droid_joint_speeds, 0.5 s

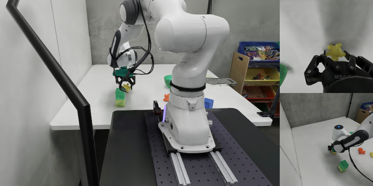R joints 25 64 -7 -81 3 151 34, 691 226 32, 14 -4 -99, 23 97 -1, 76. Camera -608 197 555, 92 -5 -40, -5 -100 0

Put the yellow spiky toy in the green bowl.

[-0.01, -0.39, -0.05, -0.34, 0.04, 0.05, 0.07, 0.58]
